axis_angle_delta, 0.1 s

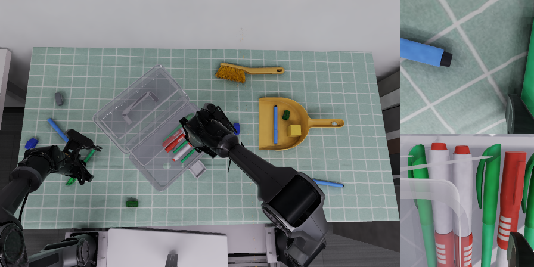R 298 -31 47, 0 1 -100, -74 -67 -1, 20. L 224 331 12, 0 0 -100, -54 -84 0, 11. Camera 147 12 868, 21 -6 -98, -1 -100 6

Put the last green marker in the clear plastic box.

right position: -0.2 0.1 1.7; gripper: 1.9
left position: -0.3 -0.4 2.5; rotation: -0.04 1.00 -0.01 0.7; gripper: 0.0
